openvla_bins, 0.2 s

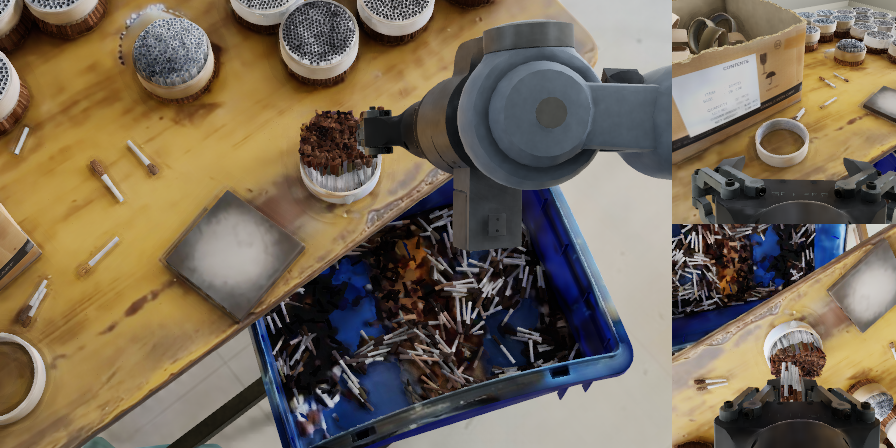R 35 -83 888, -31 -5 95, -95 7 -31, 21. L -296 204 801, -6 -58 81, 100 -8 2, 103. Camera 904, 0 -33 -95

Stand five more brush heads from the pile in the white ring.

123 134 128 136 133 123 44 128 128 128 128 128 128 255
